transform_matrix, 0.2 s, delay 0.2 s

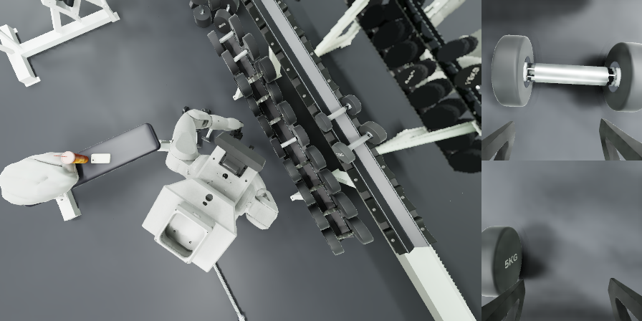R 333 -10 188, 50 8 -86, 13 -99 -1, 71. L 372 179 193, -34 -5 -94, -15 99 1, 72. Base. Camera 62 -31 1708, 11 3 -99, 56 -83 4
right matrix: 0.857 0.133 0.498 0.333 0.109 -0.991 0.076 -0.010 0.503 -0.011 -0.864 0.188; gripper: 0.071
left matrix: -0.927 -0.149 -0.344 0.372 -0.142 0.989 -0.046 0.179 0.347 0.006 -0.938 0.193; gripper: 0.072
base: 0.000 0.000 0.000

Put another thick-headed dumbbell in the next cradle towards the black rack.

right matrix: 0.858 0.135 0.496 0.332 0.109 -0.991 0.081 -0.009 0.502 -0.015 -0.865 0.188; gripper: 0.072
left matrix: -0.925 -0.144 -0.353 0.363 -0.143 0.989 -0.030 0.185 0.353 0.023 -0.935 0.188; gripper: 0.073
